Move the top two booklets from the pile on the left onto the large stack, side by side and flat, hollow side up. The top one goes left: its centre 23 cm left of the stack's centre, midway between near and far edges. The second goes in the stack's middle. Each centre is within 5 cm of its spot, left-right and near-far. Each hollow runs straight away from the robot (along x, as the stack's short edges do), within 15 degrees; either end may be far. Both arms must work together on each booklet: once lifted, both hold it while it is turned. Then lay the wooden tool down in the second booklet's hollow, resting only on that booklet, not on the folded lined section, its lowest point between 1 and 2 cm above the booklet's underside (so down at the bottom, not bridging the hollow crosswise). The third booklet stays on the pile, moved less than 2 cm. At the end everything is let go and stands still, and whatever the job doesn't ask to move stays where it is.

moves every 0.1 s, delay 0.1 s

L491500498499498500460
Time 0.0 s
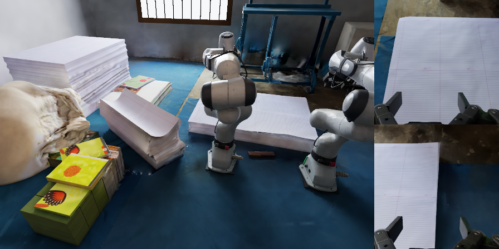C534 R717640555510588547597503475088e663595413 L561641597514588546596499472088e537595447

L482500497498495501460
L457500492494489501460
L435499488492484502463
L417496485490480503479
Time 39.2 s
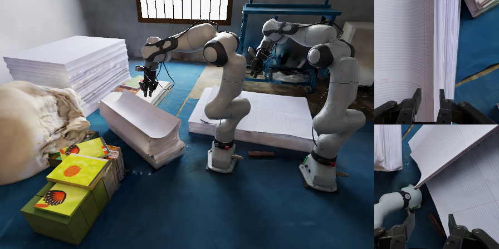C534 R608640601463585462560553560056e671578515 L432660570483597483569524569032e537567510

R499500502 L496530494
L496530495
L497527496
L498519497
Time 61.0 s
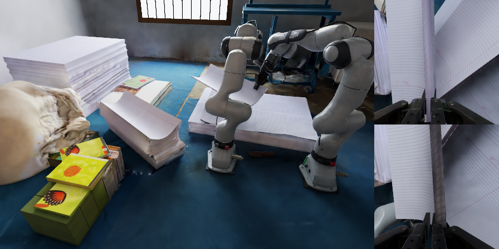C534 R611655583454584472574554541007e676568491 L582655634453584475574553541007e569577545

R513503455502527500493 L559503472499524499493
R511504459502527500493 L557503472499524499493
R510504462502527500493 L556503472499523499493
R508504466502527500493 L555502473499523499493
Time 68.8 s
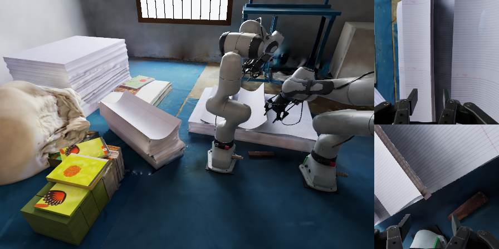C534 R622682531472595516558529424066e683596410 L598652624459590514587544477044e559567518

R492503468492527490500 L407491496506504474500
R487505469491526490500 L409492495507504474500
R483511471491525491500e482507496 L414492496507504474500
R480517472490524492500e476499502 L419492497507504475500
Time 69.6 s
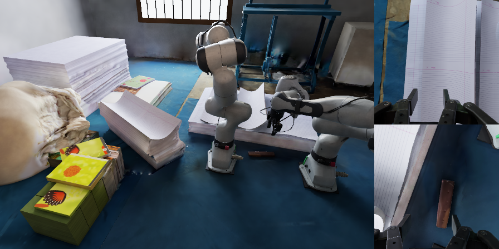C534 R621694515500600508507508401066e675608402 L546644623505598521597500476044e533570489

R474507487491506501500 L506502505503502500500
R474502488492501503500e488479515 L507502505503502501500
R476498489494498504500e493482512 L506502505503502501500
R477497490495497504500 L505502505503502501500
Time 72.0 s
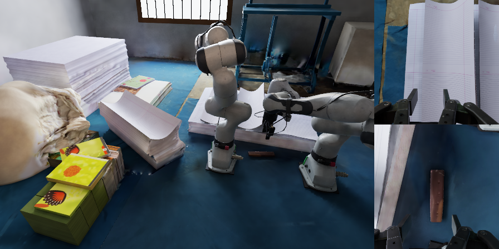C534 R613700511500600501499501400066e667602407 L546644624506597524597500474044e533570488

R499566495498503499500
R500565496497503500500e458487524
R499562497496503501500e454488526
R498553497496502501500
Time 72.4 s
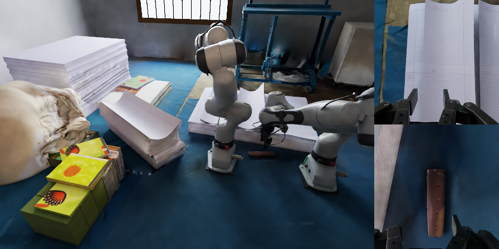C534 R613717511501600503497503400066e660601410 L546644624506597524597500474044e533570488

R495545496497501501500
R492534495497501501500
R492527494498501502500
R493520494498501502500
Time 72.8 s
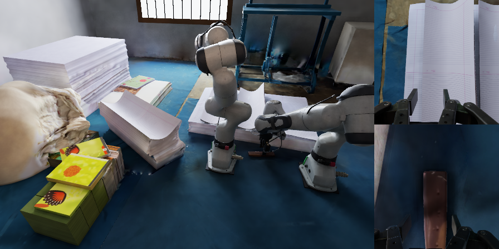C534 R614730512502600502496502400066e650601414 L546644624506597524597500474044e533570488

R494515494
R495511494
R495508494
R495506494
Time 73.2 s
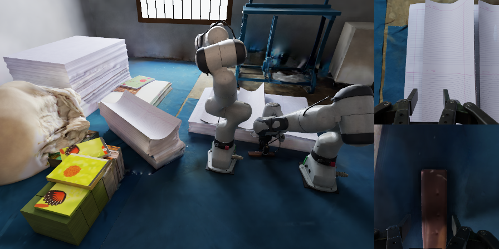C534 R614733511502600502496502400066e647602415 L546644624506597524597500474044e533570488

R495506495
R495506495
R495506495
R496505495
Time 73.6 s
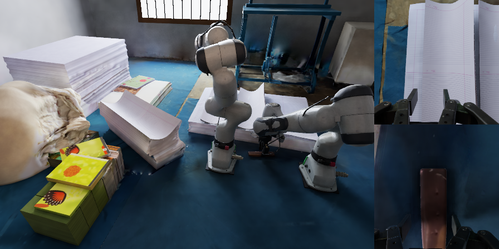C534 R613733511501600501496501400066e646602415 L546644624506597524597500474044e533570488

R497503496
R498501498
R499500499
hold
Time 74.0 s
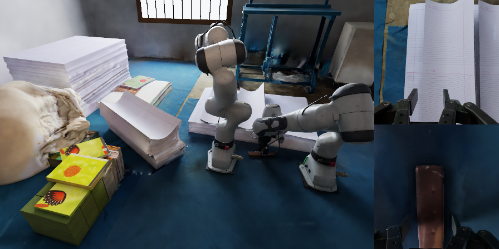C534 R612734510500600500495500400066e646601416 L546644624506597524597500474044e533570488

hold
R501500501500500500460
R501500501500500500460
R501500501500500500460
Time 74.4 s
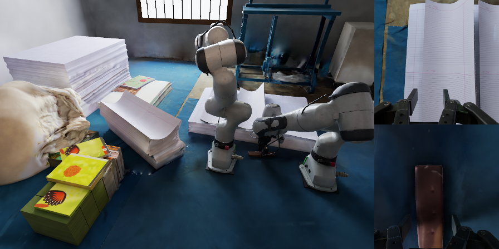C534 R612734510500600500495500400058e646601417 L546644624506597524597500474044e533570488

R501500501500500500460
R501500500500500500461
R501500500500500500461
R501500500500500500461
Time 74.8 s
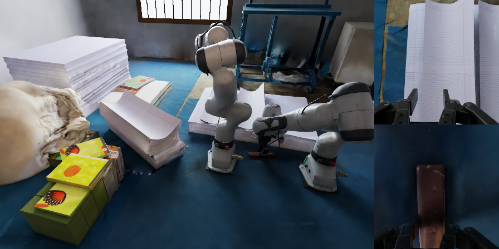C534 R612734510500600500495500400039e646601417 L546644624506597524597500474044e533570488

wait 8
R501495500
R501490500
R501474500500499499490
R502458499500498499490
R504436497500493498490
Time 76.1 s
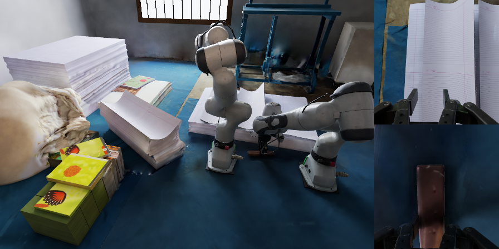C534 R611731511499600500496500400039e648600417 L546644624506597524597500474044e533570488

R506420495501490498490
R507411495501488498490
R508407497503487498490
R509406501504487497490
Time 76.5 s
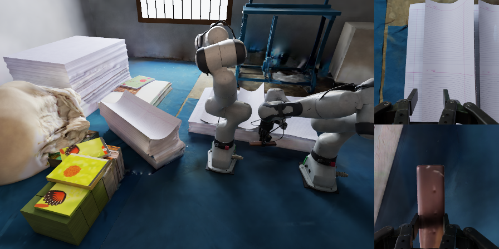C534 R610709510497600496508496400039e662595414 L546644624506597524597500474044e533570488

R509404505506486497490
R505410520506481497490
R503417533506477497490
R500440551504473496490
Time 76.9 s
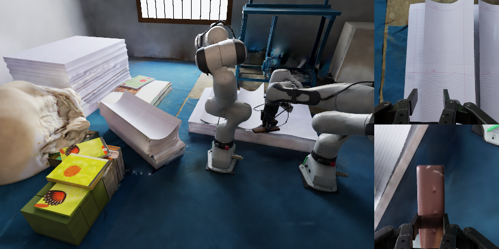C534 R610683511496600498526499403039e672598409 L546644624506597524597500474044e533570488

R499460564502472496490
R496482574500471495490
R492496581498471496490
R487504584497470497490
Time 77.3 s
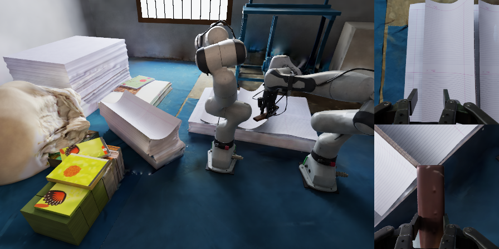C534 R610671527498600503554504416039e665591417 L546644624506597524597500474044e533570488

R483508584497469497490
R481508584497468498490
R479507584498468499490
R478508585498468500490
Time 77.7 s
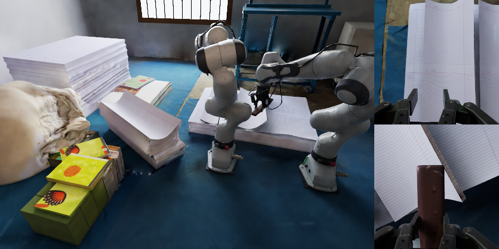C534 R609674550500600502578501437039e658576443 L546644624506597524597500474044e533570488

R478511586498468500490
R478521575498472501490
R477531565498477503490
R478541544498485505490
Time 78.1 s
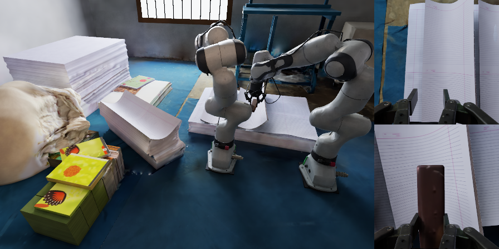C534 R607680572505600501593496464039e662569474 L546644624506597524597500474044e533570488

R479548528498493506490
R481541515499498505490
R484531510501500503490
R487515509
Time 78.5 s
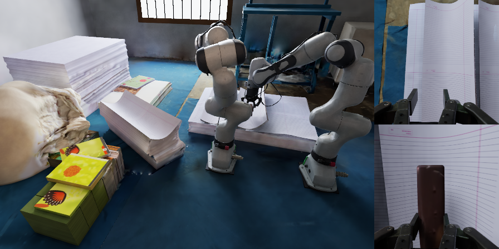C534 R605694579501600497597499474039e675570500 L546644624506597524597500474044e533570488

R490503509504501500490
R493497510505501499490
R495494511505501499490
R496495512505501499490
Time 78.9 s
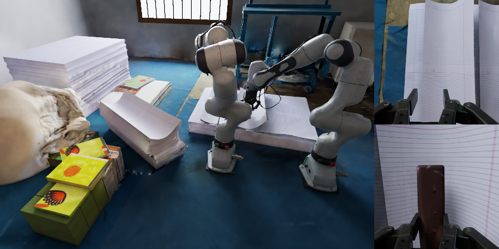C534 R603698578499600496597500474039e677572505 L546644624506597524597500474044e533570488

R496495512505501499490
R497496510504501499490
R497497506
R499499503
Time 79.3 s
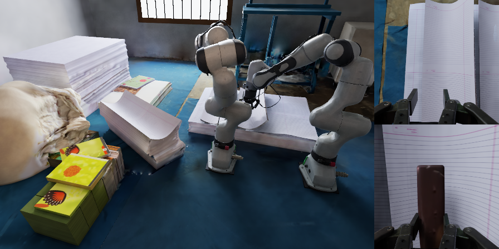C534 R602696580500600499597500474039e677572505 L546644624506597524597500474044e533570488

hold
hold
hold
hold
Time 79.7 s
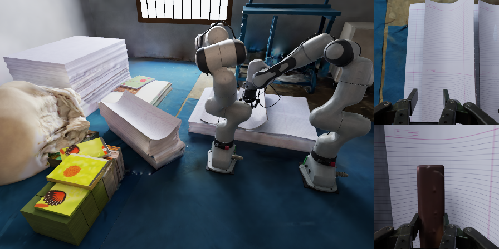C534 R602696581500600500596500473039e677572505 L546644624506597524597500474044e533570488

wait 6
R499506500
R500510500
R500520499
R500529499
R500530498
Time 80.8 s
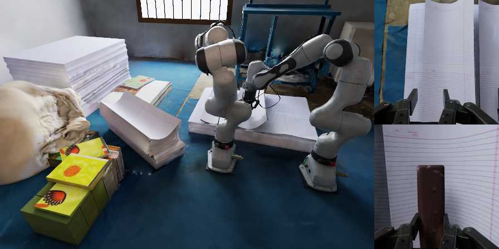C534 R602699582501600501597500474039e677574508 L546644624506597524597500474044e533570488

R500528496
R500520496
R501513498
R502506498
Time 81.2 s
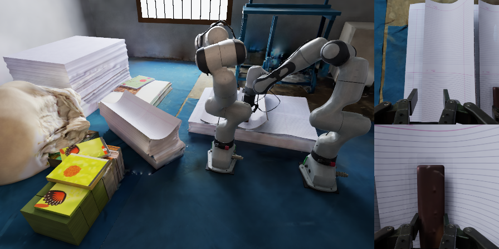C534 R602707581500600499597500474039e679576514 L546644624506597524597500474044e533570488

R502502499
R502500499
R502500499
R503500499
R503500499
R503500499
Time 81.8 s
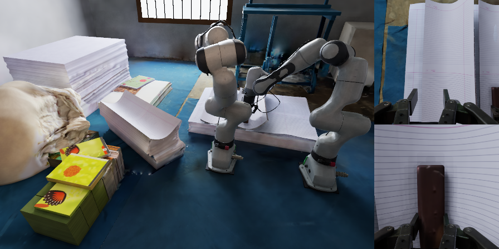C534 R601708581499600499597500474039e679577515 L546644624506597524597500474044e533570488

R503499499
R503499499
R503499499
R503499499
R503499499
R503499499
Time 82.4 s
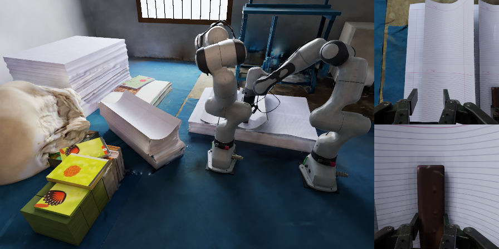C534 R601708581499600499596501474039e679577515 L546644624506597524597500474044e533570488

R503499499501500499514
R502499500501500499511
R501498501500500500511
R500498501500500500507
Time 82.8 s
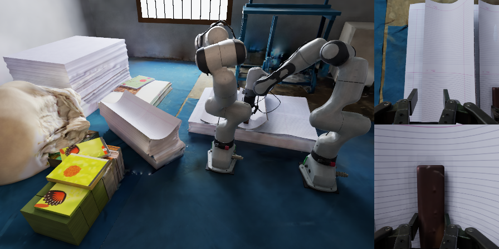C534 R602708581500600500596500474047e678577514 L546644624506597524597500474044e533570488

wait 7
R499497500
R499493500
R499480500
R499467500
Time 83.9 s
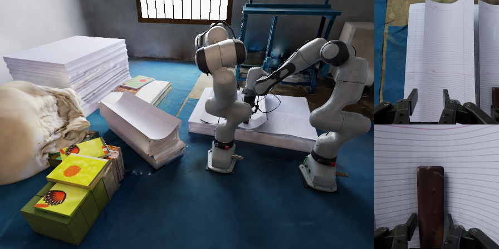C534 R602707581500600500596500473050e678576513 L546644624506597524597500474044e533570488

R500451500
R502440499
R504435498
R505434498
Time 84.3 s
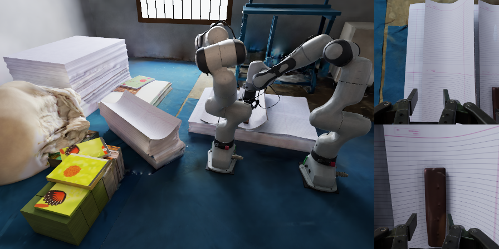C534 R601696582498600500596502472050e676573505 L546644624506597524597500474044e533570488

R505436498
R504438498
R503449498
R502460498
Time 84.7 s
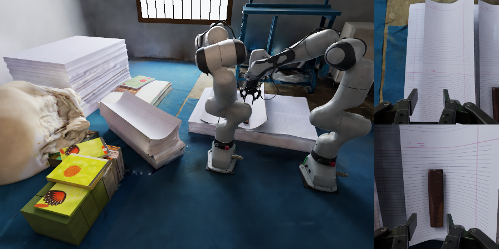C534 R602678582499600501596501472050e670568491 L546644624506597524597500474044e533570488

R502476498
R502487498
R502493499
R501494499497499502500
